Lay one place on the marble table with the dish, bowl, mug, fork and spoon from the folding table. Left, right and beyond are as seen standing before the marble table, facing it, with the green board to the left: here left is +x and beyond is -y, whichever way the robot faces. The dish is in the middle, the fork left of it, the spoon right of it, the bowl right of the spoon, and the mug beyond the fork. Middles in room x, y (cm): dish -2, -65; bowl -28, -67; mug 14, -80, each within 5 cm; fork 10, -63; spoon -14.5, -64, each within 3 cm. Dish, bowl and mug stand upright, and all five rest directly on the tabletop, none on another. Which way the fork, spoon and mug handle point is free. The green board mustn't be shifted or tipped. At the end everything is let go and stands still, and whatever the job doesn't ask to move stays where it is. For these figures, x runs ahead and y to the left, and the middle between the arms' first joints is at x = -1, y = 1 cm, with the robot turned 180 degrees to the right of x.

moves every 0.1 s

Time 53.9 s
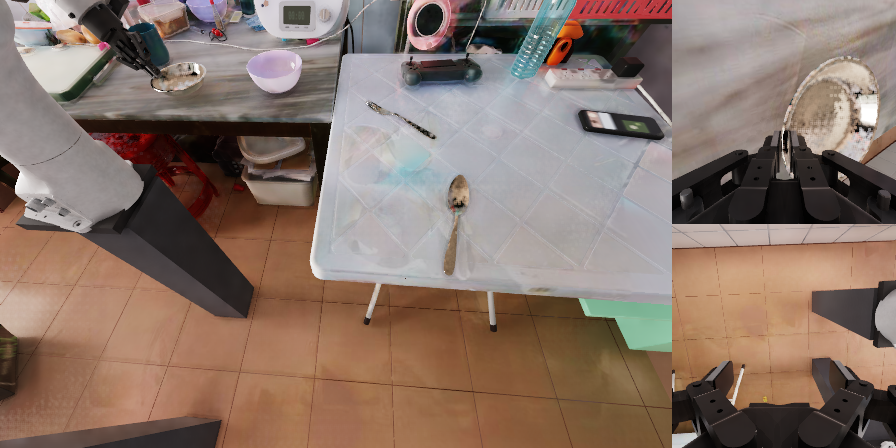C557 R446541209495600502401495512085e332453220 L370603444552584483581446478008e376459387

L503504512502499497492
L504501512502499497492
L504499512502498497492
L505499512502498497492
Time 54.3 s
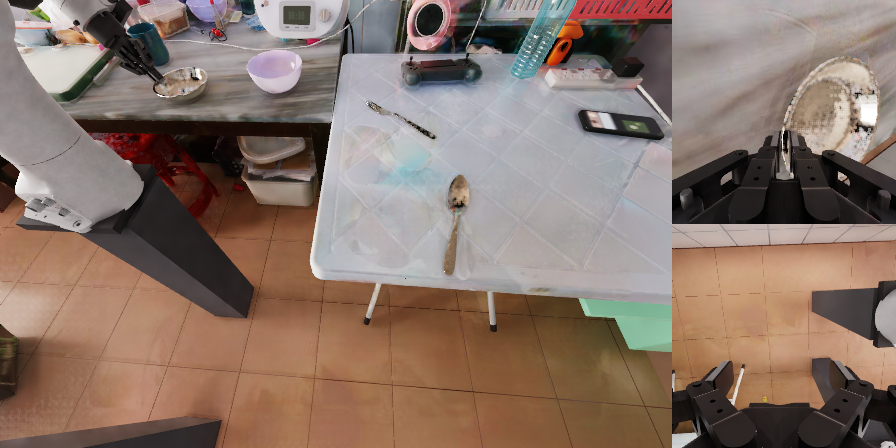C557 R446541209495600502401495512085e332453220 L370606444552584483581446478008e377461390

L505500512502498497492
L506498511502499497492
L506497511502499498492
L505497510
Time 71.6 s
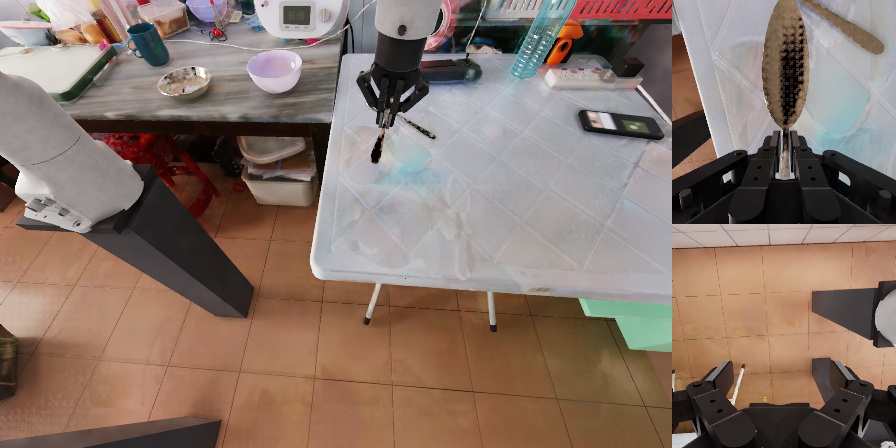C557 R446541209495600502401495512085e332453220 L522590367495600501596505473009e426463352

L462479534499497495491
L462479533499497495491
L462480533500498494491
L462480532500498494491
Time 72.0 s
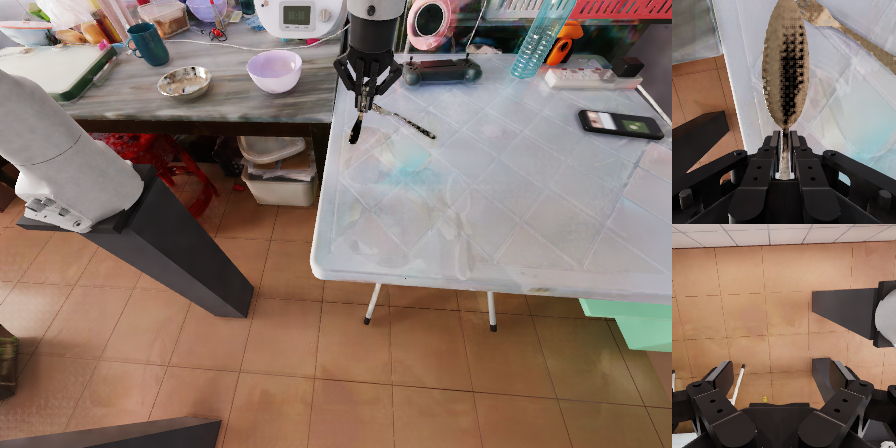C557 R446541209495600502401495512085e332453220 L511588378494600500597505475009e420459354

L461481531500498494491
L461481531500497494491
L461482530500497494491
L460482530501497494491
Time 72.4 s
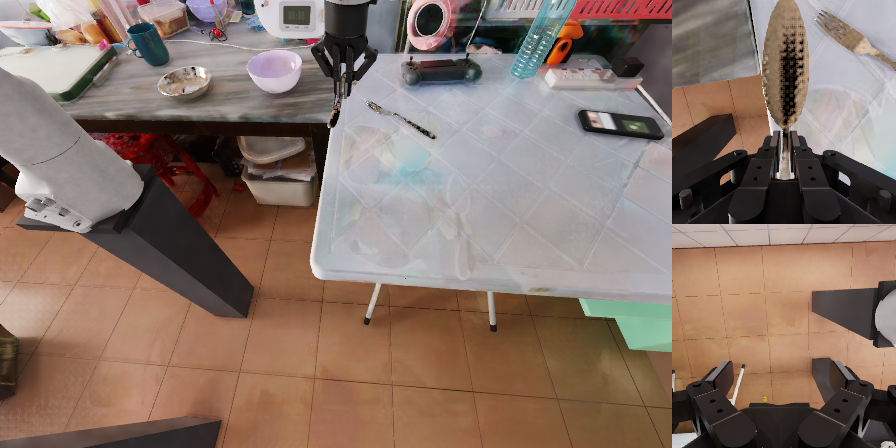C557 R446541209495600502401495512085e332453220 L501586389494600499597505477009e414455355

L460482529501498494491
L460483528501498494491
L459483527501498494491
L459484527501497494491
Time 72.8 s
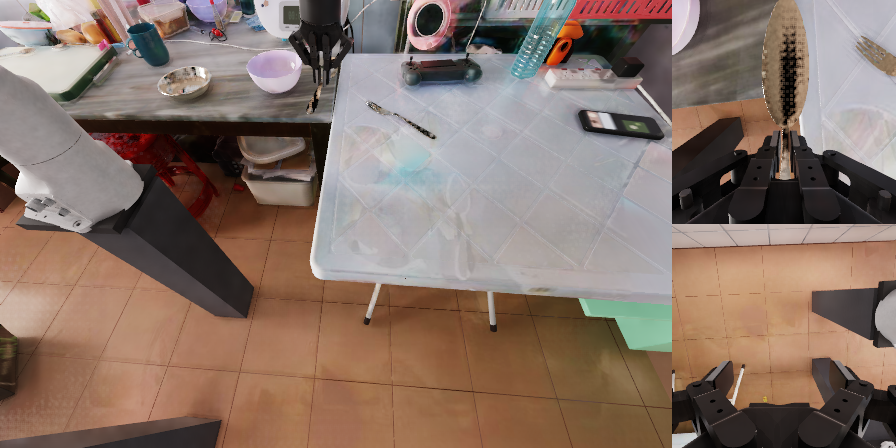C557 R446541209495600502401495512085e332453220 L489585398494600499598505479009e408453356

L459485526501497494491
L459485526501497494491
L459485525501498494491
L458486524501498494491
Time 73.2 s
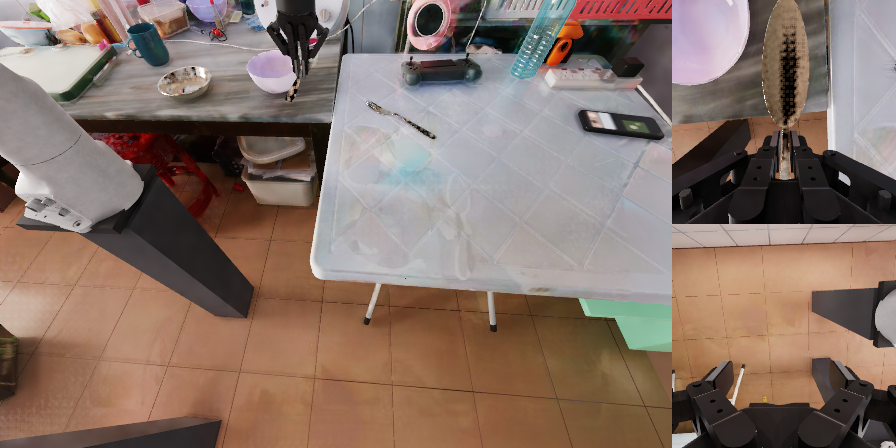C557 R446541209495600502401495512085e332453220 L477584408494600499598505481009e402451357

L458486523502498494491
L458487523502497494491
L457487522502497494491
L457488521502498494491
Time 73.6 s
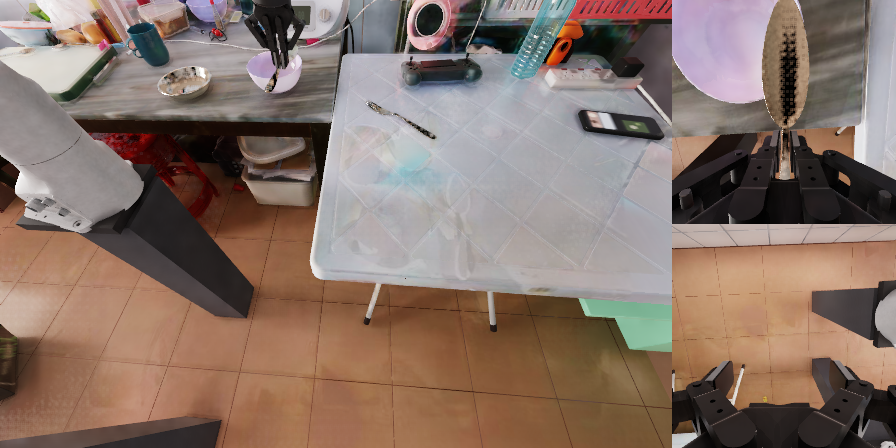C557 R446541209495600502401495512085e332453220 L465584416495600498598505483009e397449357

L457488521502498494491
L457489520503498494491
L457489520503498495491
L457490519503498495491
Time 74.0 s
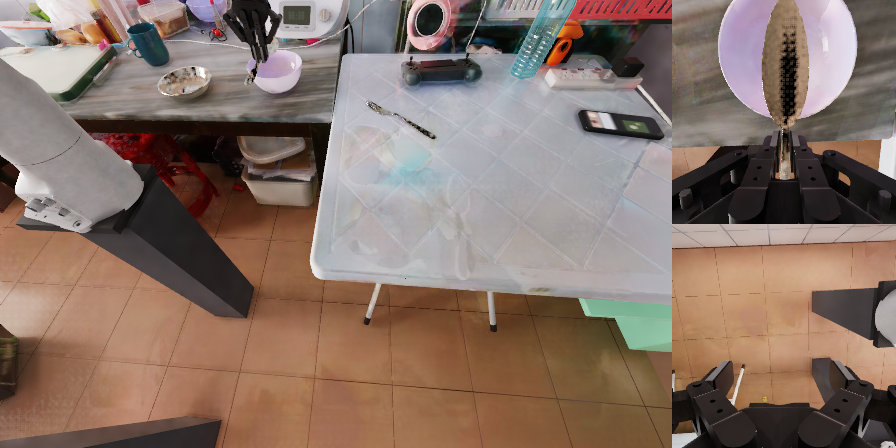C557 R446541209495600502401495512085e332453220 L454584422495600497599504485009e393448357

L456490519503498495491
L455491519504498495491
L455491518504499495491
L455494517504499496491
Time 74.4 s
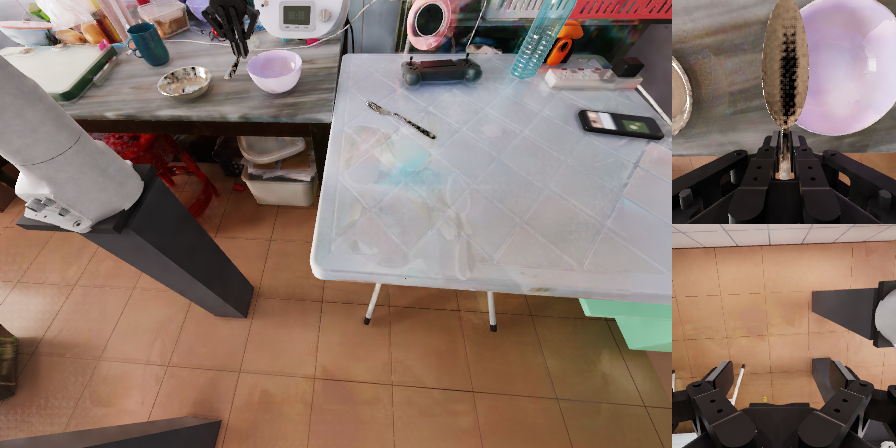C557 R446541209495600502401495512085e332453220 L441584429496600497599503487009e388448357

L455496516504499496491
L456499516504499496491
L461509514504499496491
L466519512504499496491
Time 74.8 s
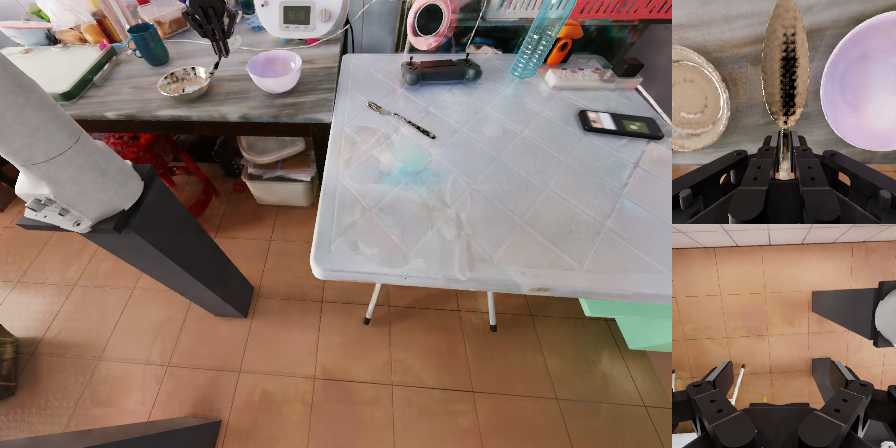C557 R446541209495600502401495512085e332453220 L426586435497600497599503489009e386448359

L471526511504498497491
L481535508504498497491
L489538507504498497491
L494537505503499497491
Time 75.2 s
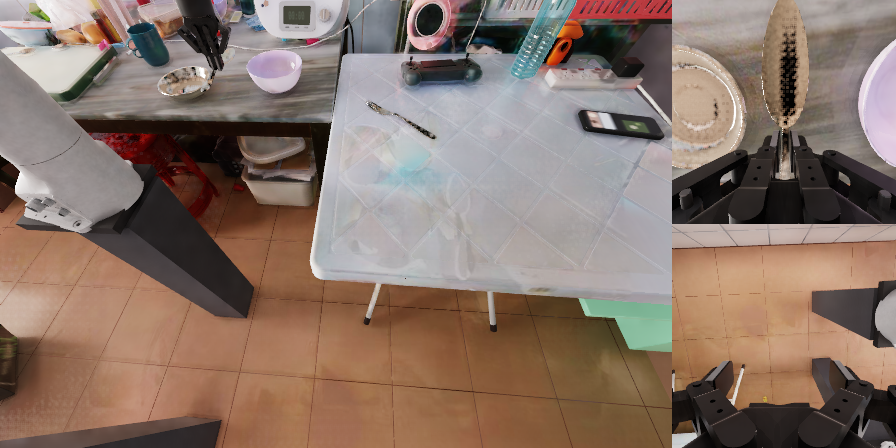C557 R446541209495600502401495512085e332453220 L419596437498600497600502490009e390450364

L497532505503499498491
L499522505503499498491
L502516506504499498491
L504511507504499497491
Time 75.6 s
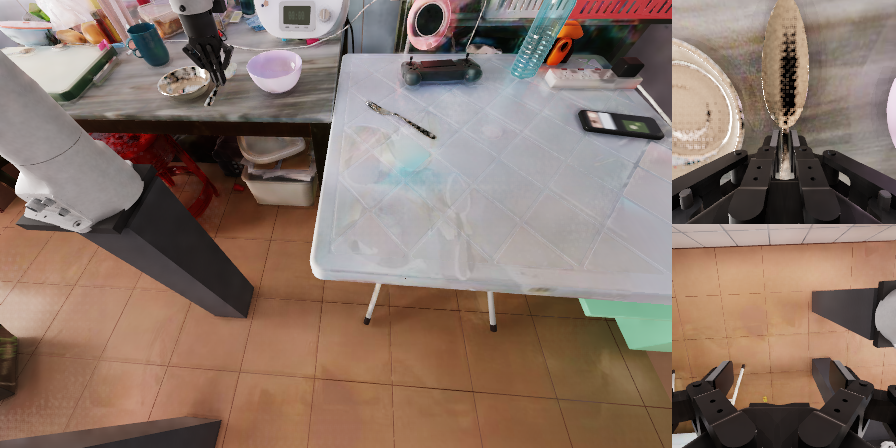C557 R446541209495600502401495512085e332453220 L417605436497600497600503490009e396453370

L504508507504499497491
L504507507504499497491
L504506507504499497491
L504506508503499497491
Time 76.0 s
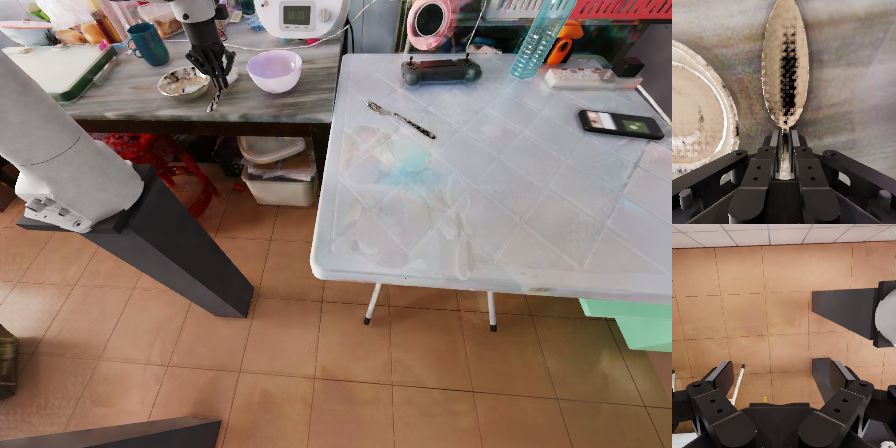C557 R446541209495600502401495512085e332453220 L417608436497600497600502490009e399455372

L504506508503499497491
L504504508503499497491
L504501508504499498491
L503499507504500498491
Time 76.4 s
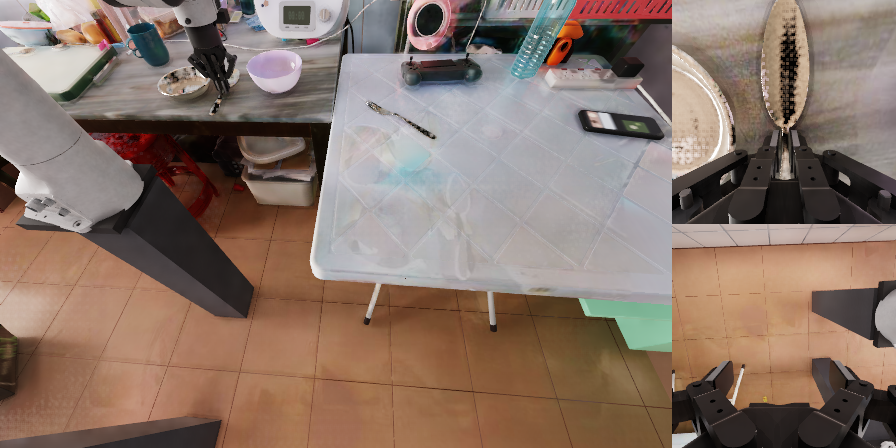C557 R446541209495600502401495512085e332453220 L417610437498600497600502490009e400456374

L503498506504500498491
L503497505503499498491
L503497505503499498491
L503497504503499498491
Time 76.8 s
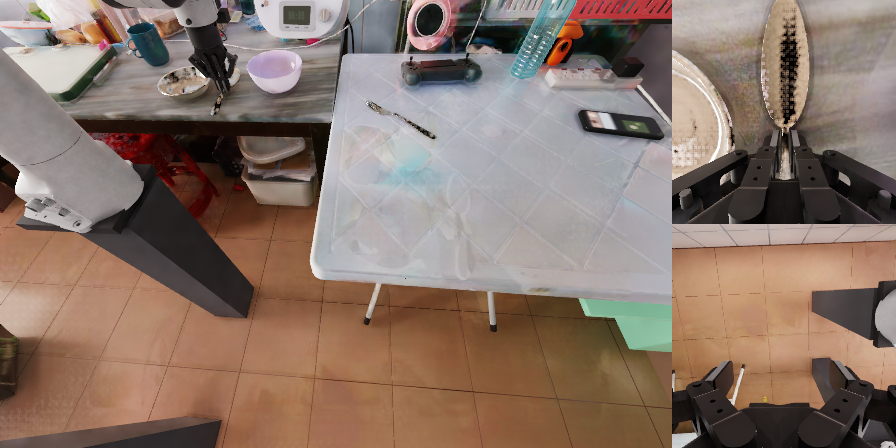C557 R446541209495600502401495512085e332453220 L418610437498600498600502490009e400456375

L502497503
L501498501
L499498499
L499498498
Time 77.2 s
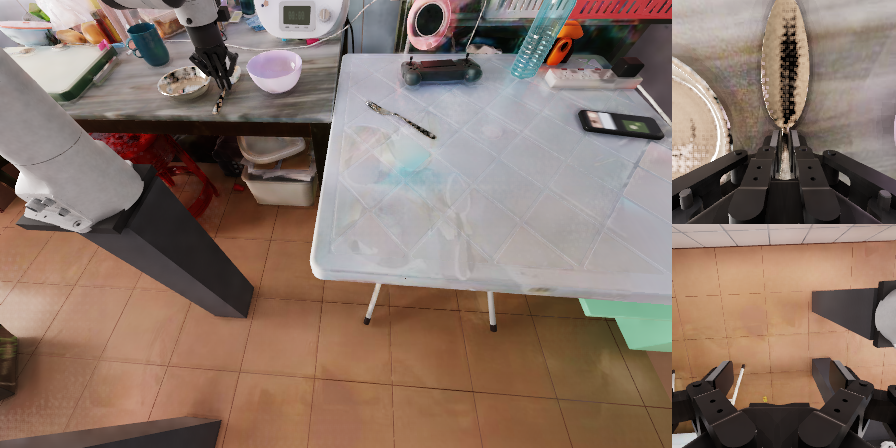C557 R446541209495600502401495512085e332453220 L418610439499600500600501491009e400456375

L499499497
L500499497
L500498497
L500498498
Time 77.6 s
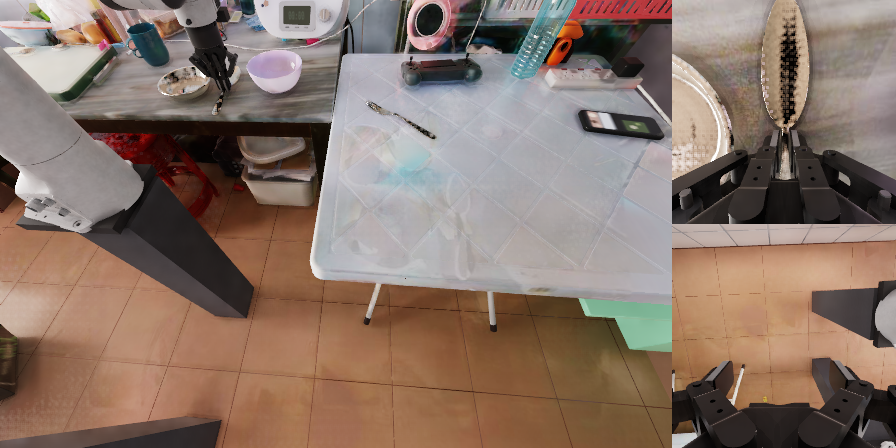C557 R446541209495600502401495512085e332453220 L418610438499600500600501491009e400456375

L500498499
L501498499
L501498499
L501498499
hold
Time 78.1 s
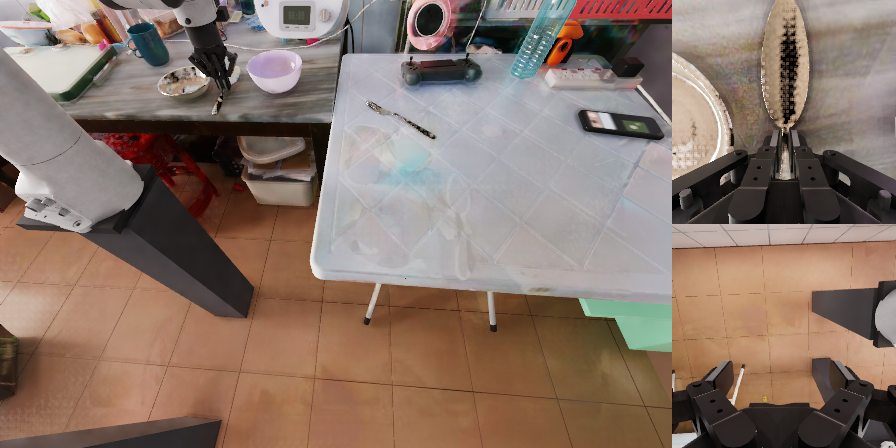C557 R446541209495600502401495512085e332453220 L418610438500600500600500491009e400456374

hold
hold
hold
hold
L500499500500500500515
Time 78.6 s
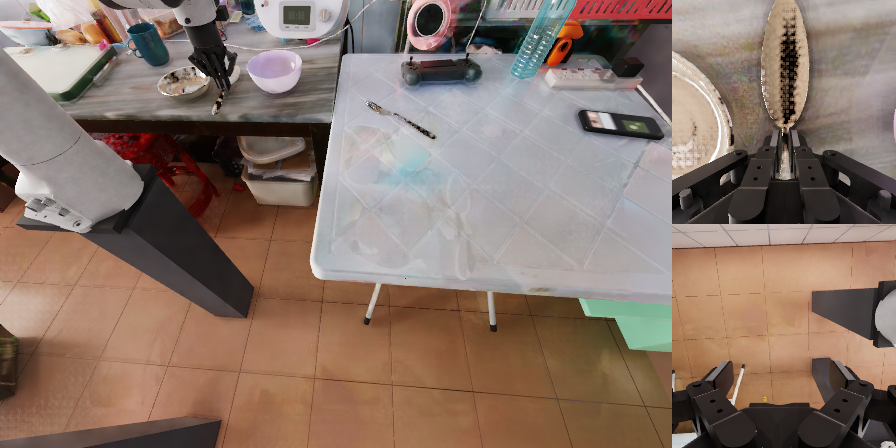C557 R446541209495600502401495512085e332453220 L418609438500600500600500491009e399456374

L500497500500500500515
L500483500500500500515
L500468500499500500506
L499455499499503501500
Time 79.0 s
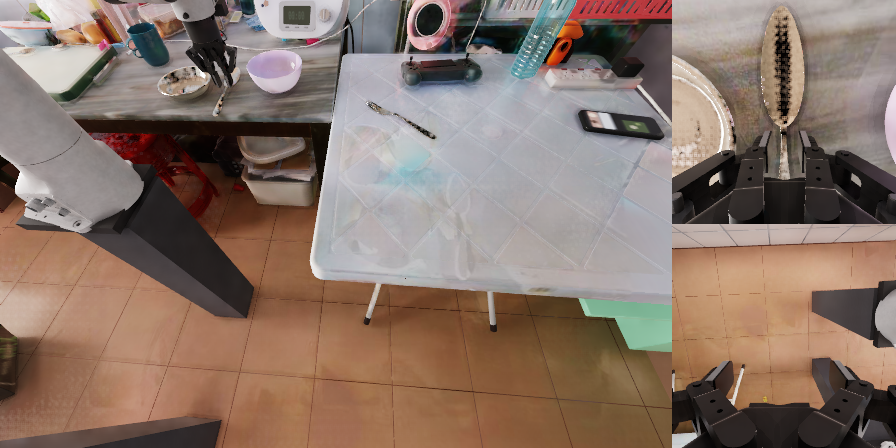C557 R446541209495600502401495512085e332453220 L419606439500600501599500489024e397454371

L499447497499505501500
L499444495499510500500
L500445493498515500500
L509452491498518501500
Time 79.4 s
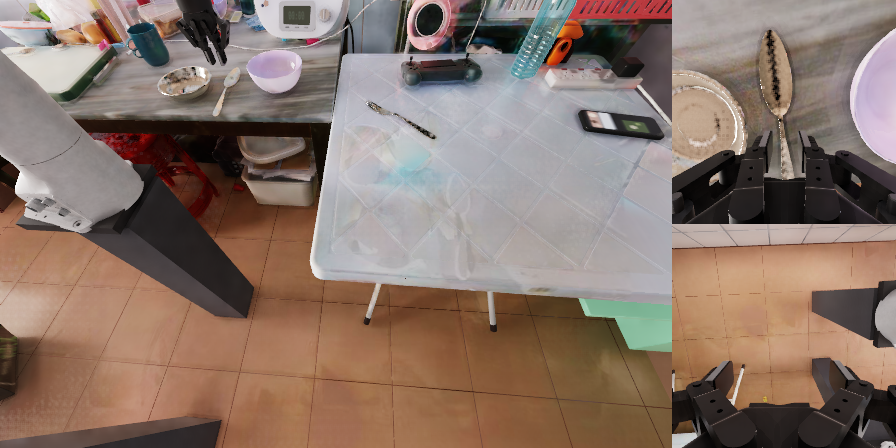C557 R446541209495600502401495512085e332453220 L420590439501600501597500478024e387449362

L517458490499521501500
L529473489499522501510
L537486490499522502510
L541495490499523503507
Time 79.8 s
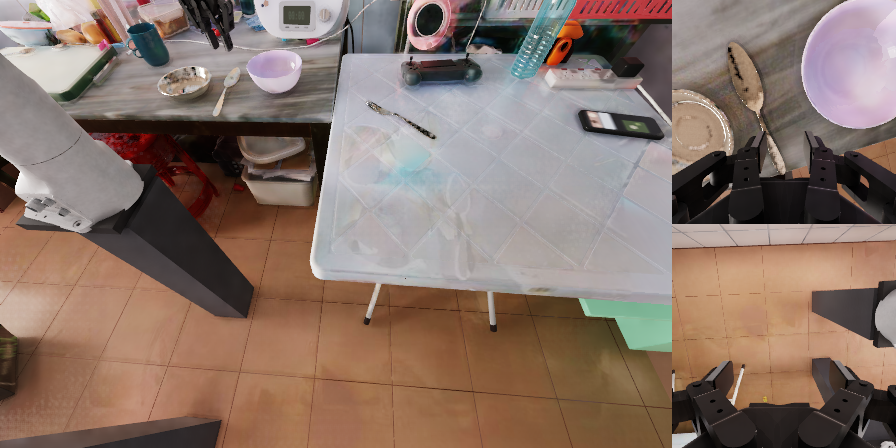C557 R446541209495600502401495512085e332453220 L429582435503600501590498457034e382446355

L544500493499523504500
L545502495499523504500
L545504497499522504500
L546506497498522503500
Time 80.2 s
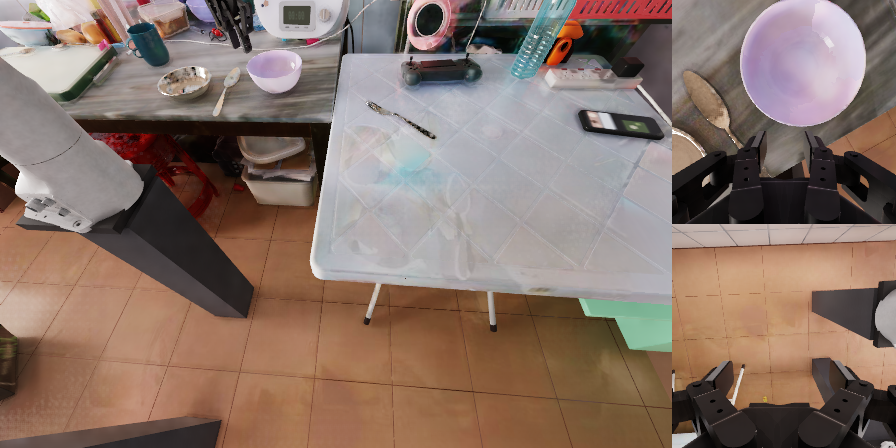C557 R446541209495600502401495512085e332453220 L443581431503600502578499437034e386447355

L546506497498522503500
L547507496498522503500
L548507496498522504500
L548508495498522504500
